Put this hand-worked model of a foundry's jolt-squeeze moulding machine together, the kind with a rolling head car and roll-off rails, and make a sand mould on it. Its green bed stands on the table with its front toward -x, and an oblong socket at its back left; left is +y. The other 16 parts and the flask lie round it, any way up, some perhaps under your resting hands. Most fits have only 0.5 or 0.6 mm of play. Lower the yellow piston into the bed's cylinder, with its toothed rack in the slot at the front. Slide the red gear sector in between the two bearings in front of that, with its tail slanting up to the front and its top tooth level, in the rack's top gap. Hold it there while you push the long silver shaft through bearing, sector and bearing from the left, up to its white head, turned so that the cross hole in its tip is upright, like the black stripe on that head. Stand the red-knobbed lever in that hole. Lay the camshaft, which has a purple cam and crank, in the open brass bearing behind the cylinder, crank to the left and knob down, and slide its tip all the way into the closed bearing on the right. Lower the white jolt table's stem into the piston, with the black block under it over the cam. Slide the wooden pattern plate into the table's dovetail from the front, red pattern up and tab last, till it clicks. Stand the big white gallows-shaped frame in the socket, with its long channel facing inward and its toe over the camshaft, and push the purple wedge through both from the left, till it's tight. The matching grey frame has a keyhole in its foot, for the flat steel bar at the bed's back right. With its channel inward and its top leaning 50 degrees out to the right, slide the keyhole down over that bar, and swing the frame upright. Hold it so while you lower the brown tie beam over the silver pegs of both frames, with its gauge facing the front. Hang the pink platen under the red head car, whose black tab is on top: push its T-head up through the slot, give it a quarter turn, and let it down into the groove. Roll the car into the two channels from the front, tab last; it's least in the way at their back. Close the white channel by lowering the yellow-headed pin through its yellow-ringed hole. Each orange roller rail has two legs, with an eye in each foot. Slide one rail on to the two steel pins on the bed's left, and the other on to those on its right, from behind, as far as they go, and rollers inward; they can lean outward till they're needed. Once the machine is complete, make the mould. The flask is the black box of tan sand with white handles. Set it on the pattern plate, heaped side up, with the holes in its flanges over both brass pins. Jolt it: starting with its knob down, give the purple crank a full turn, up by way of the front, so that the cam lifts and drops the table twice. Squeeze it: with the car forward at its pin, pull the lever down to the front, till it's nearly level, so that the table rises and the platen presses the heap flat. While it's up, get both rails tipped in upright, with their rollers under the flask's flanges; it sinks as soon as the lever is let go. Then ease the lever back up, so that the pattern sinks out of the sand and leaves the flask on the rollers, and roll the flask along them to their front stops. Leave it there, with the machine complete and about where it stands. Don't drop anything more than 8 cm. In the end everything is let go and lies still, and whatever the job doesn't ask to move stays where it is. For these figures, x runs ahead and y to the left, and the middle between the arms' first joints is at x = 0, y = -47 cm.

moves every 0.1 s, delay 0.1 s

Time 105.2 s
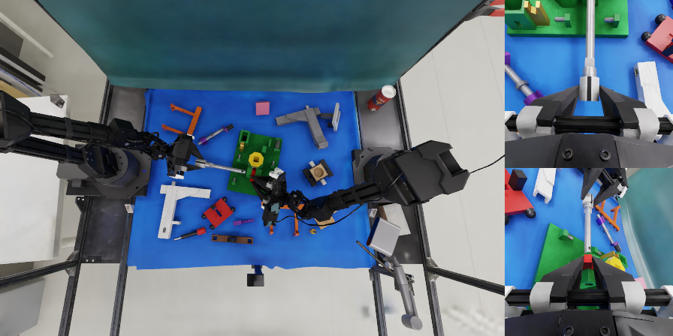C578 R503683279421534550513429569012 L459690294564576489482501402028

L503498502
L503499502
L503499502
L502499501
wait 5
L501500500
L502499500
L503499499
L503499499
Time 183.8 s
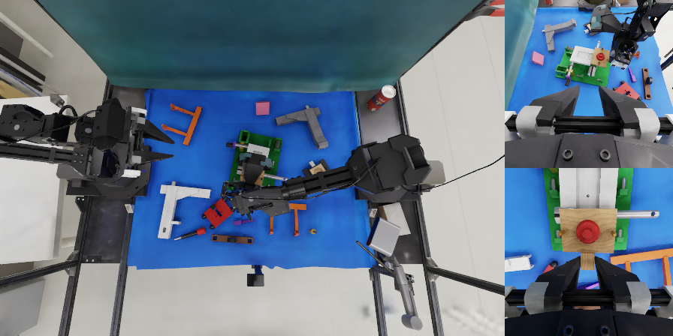C578 R502677268505597525598500480019 L454627288581558502502501400028

R499499498
hold
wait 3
R500500501499500502490
R499500503498501503490
R501501503498502503490
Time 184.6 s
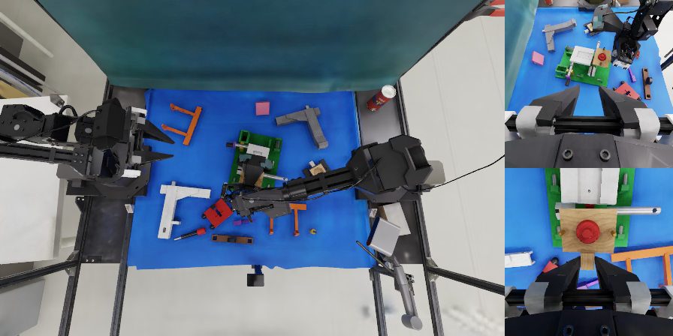C578 R501676267503597523598501480019 L454627288581558502502501400028

R502502505498502503490
R501502507498503504490
R501502507497503504490
R502503507498502502490
R502503508
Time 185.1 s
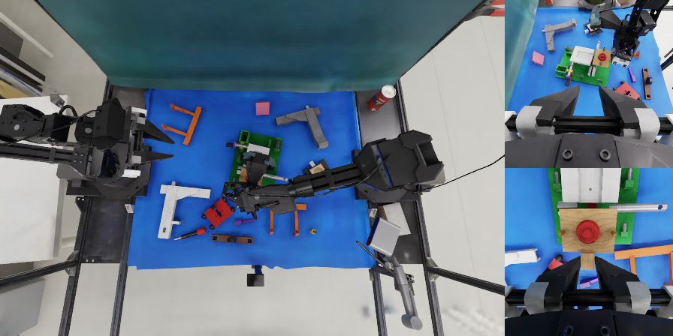C578 R501676267497598520597507479019 L454627288581558502502501400028

R503504507
R503505507
R503504506
R503503505
R503504505
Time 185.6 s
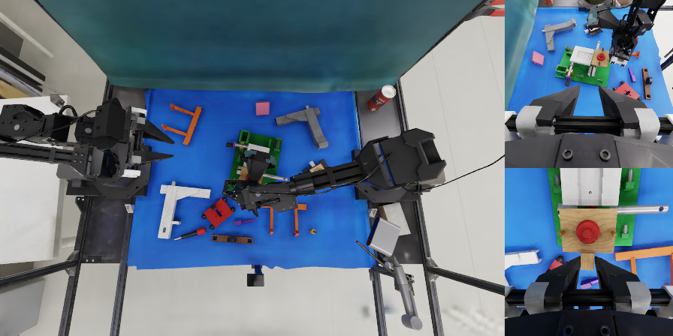C578 R501676268496598519597508478019 L454627288581558502502501400028

R502503505
R502502504
R501502502
hold
hold
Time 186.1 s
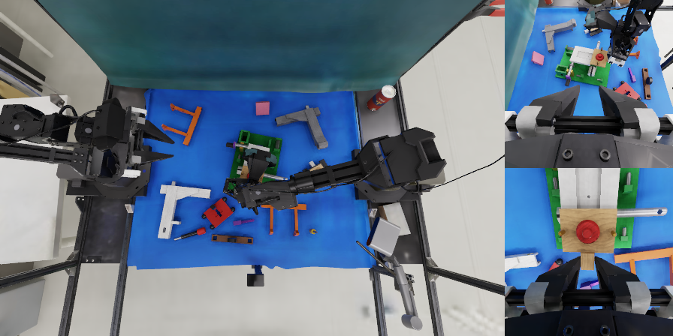C578 R501677269497598519597507477019 L454627288581558502502501400028

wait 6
R500501501
hold
R500502501
R500502502
R501501503
R502502504
R501501504
R501500504
R501501505
R501500506
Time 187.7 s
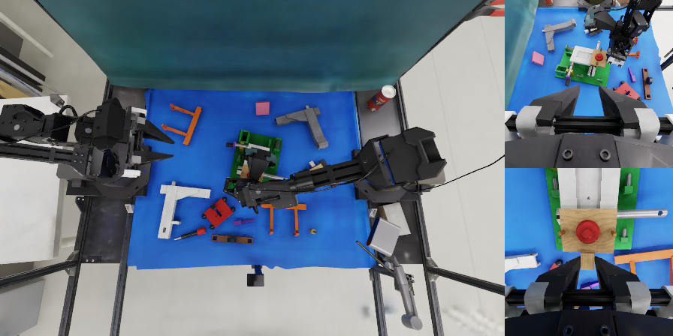C578 R501677270497598519597507478019 L454627288581558502502501400028

R501501507
R501500506
R501501507500501499490
R501501507
R500501509
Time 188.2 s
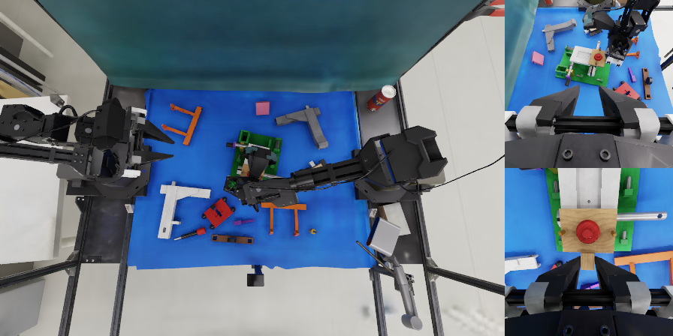C578 R502677271497598519597507478019 L454627288581558502502501400028

R500501510
R500500509
R501500509
R501501508
R501501507
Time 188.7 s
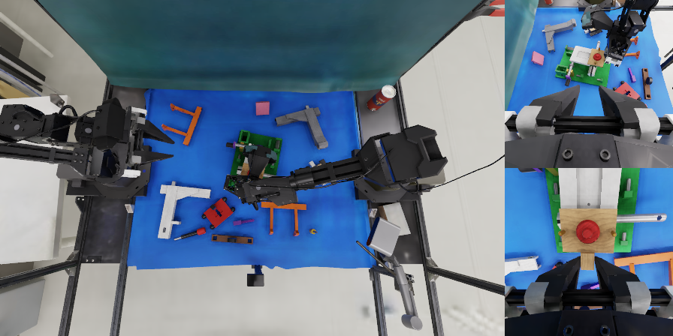C578 R502677272498598519597507477019 L454627288581558502502501400028

R501501506
R500501506
R501501504
R500501503
R500501503
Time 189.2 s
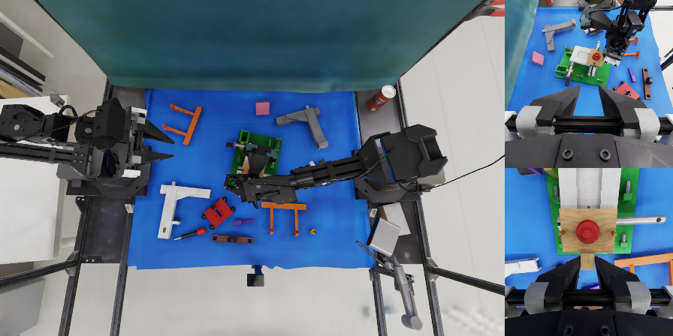C578 R502677273498598519597506477019 L454627288581558502502501400028

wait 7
R500500501500501500490
R500500501500502500490
R499500502
R499500502500503500490
R499500503
R499501503
R499500500
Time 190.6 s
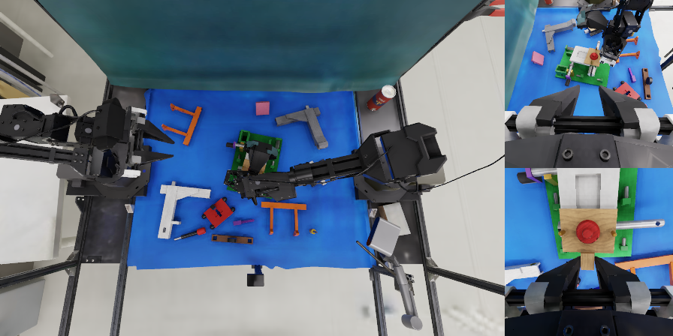C578 R502677275499598519596506474019 L454627288581558502502501400028

R500500502
R501500503
R501500505
R502500507
R502500508
R502500508
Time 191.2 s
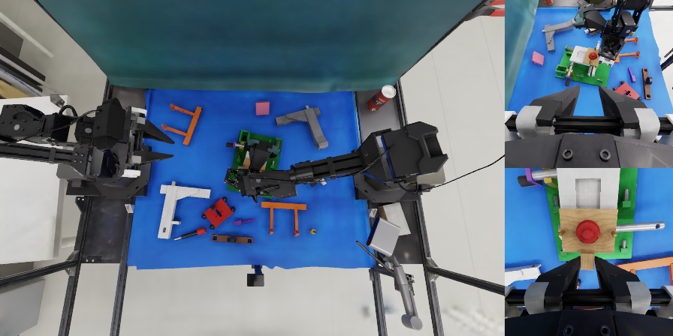C578 R502677276499598519596506474019 L454627288581558502502501400028

R502499510
R502499508
R501499507
R501500506
R502500506
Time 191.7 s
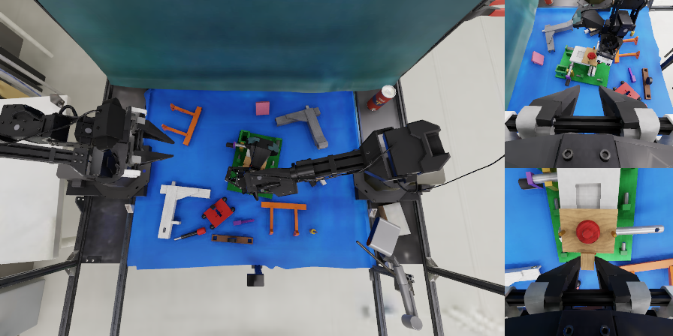C578 R503677278498598519596507475019 L454627288581558502502501400028

R501499504
R500499504
R501500503
R500500503
R500500502
R500500502
hold
R500499502
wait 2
R501500503499500501490
R501500504
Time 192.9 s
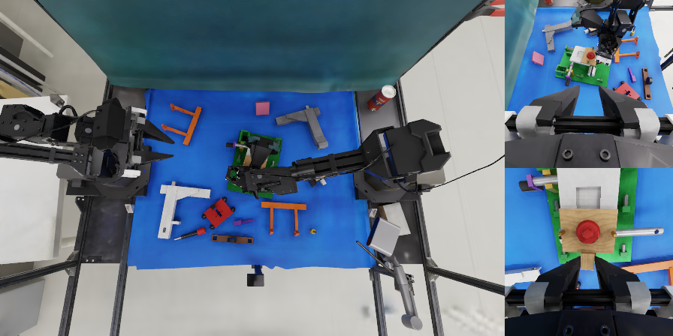C578 R503677278498598519596507475019 L454627288581558502502501400028

R501500506
R501500507
R502500509499500500490
R502500511
R503501511500499500490
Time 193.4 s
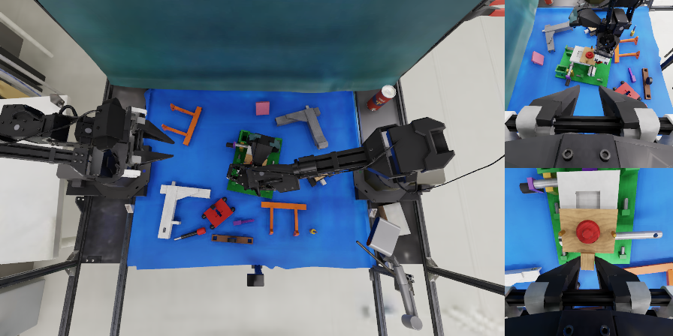C578 R504677282498598518596507474019 L454627288581558502502501400028

R502500503499497500490
R501500500499496500490
R501500496499495501490
R501500497499495501490
R502501499499496501490
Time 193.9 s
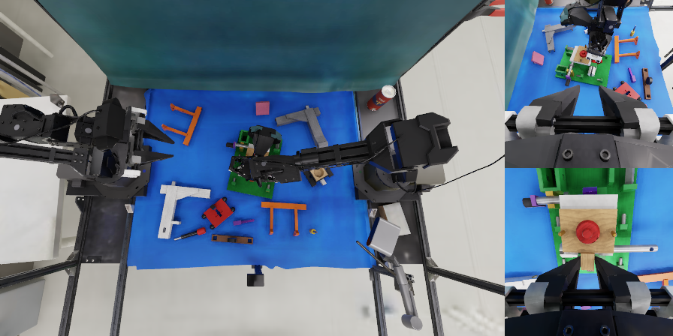C578 R505677286498598518597506477019 L454627288581558502502501400028

R501500500499497501490
R500500502499497501490
R501500503
R500501505
R500501505
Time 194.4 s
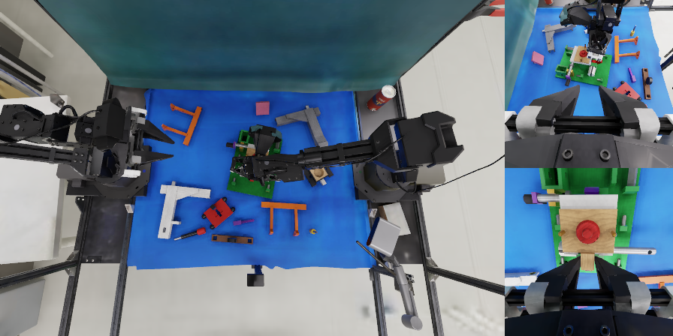C578 R506677286496598517598507482019 L454627288581558502502501400028

R500501505
R500501505
R500501505
R499501505
R500501504
R500501505
R500501505
R500501505
R500501505
R499501504
R500501504
R500501505
R500501504
R500501504
R500501505
R500501505
R500500503500500500514
R500501501500500500509
R500501500500500500506
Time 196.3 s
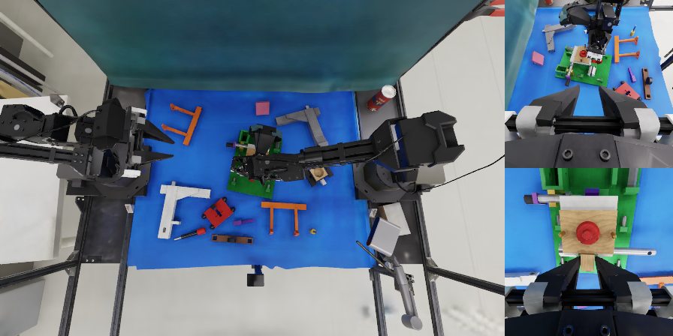C578 R506677288496598517598507481028 L454627288581558502502501400028

R499501493
R499500493
R499501493
R499501493
R499501494
R499501493
R499501494
R499501493
R499501495
R499501494
R499500495
R499500495
R500501496
R499500496
R500501497
R500501496
R499500497
R500500497
R500501498
hold
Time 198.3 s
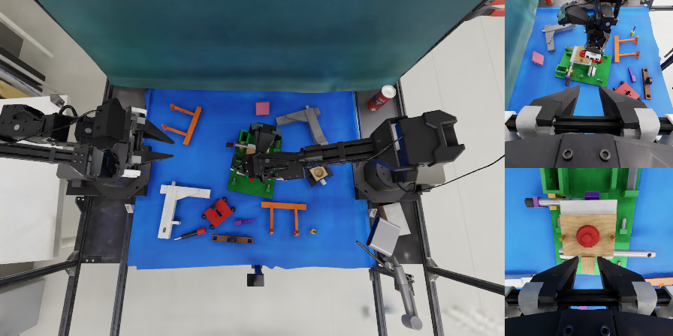C578 R506677287496598517598507482028 L454627288581558502502501400028

hold
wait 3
R500490498
R500481496
R506476487496497499500
R513475478492494498500
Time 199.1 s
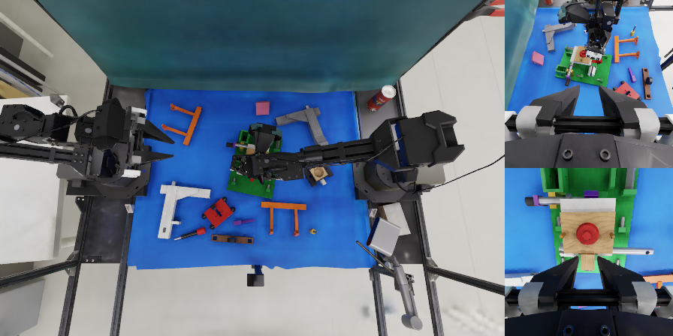C578 R506675286498599517598505482028 L454627288581558502502501400028

R521489472486492497500
R527505470482491497500
R536520467478491496500
R541524465475492496500
R544523465474496497500
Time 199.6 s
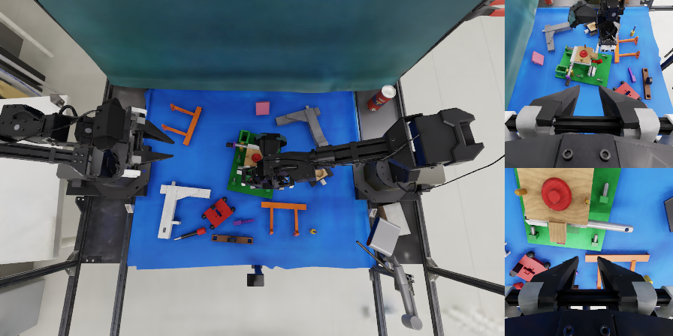C578 R519678270504599488600496500028 L454627288581558502502501400028

R546522467473499498500
R545520471475502500500
R543517474476505502500
R537514481481508502500
R531511487486509502500
